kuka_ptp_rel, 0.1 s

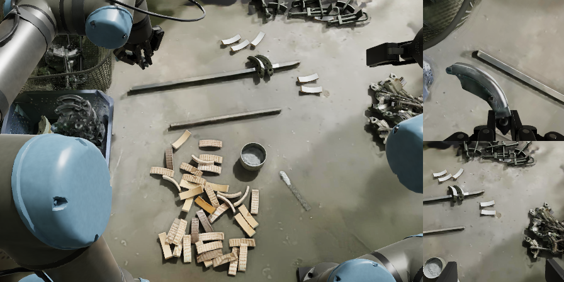R joints -73 -54 -111 -79 82 14, 372 -370 421, 48 -1 -88, 1 -100 2, 88. L joints -94 -106 -93 -72 90 -41, 572 128 182, 1 0 -100, 59 -81 1, 18. Camera -17 -29 950, 42 -1 -91, -4 -100 -1

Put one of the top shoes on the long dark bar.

L: PTP_REL {A1 -2.36, A2 -3.20, A3 2.49, A4 0.67, A5 0.02, A6 -4.98}
L: GRIP(0.3)
